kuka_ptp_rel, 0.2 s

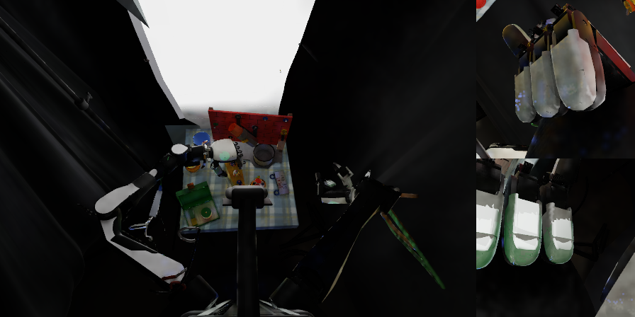R joints -103 -36 70 -37 73 -161, 410 -335 144, 92 -4 -38, 24 -71 66, 59, tips 47 120 71, 59 42 84, 27 85 -5, 45 78 -12, 57 81 -32. L joints 15 -64 73 87 -43 -24, 410 43 143, -56 -45 -70, 42 -88 22, 50, tips 36 -111 74, 40 -39 82, 18 -76 6, 34 -76 -8, 48 -75 -21. Camera -30 3 1076, 47 2 -88, 1 -100 -1

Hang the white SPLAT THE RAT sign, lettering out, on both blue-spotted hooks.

R: PTP_REL {A1 0.00, A2 0.00, A3 0.00, A4 0.11, A5 0.03, A6 0.00}
R: GRIP(62.7)
L: PTP_REL {A1 -0.78, A2 -2.17, A3 -2.50, A4 0.05, A5 5.14, A6 4.40}
L: GRIP(58.3)
L: SET_thumb({thumb_x -0.2, thumb_y -1.1, thumb_z 0.1})
L: SET_index({index_x -0.1, index_y 1.1, index_z 0.3})
